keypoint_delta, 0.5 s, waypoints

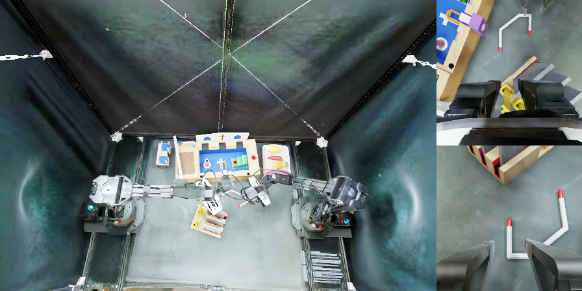R 176 1195 263, -53 79 -30, -49 0 87, 35. L 0 1053 237, 21 97 13, 49 1 -87, 24. Camera 1249, 2 90 43, 100 -3 0

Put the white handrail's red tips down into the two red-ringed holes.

R494522497498499502502499494 L498491500507497504507498503
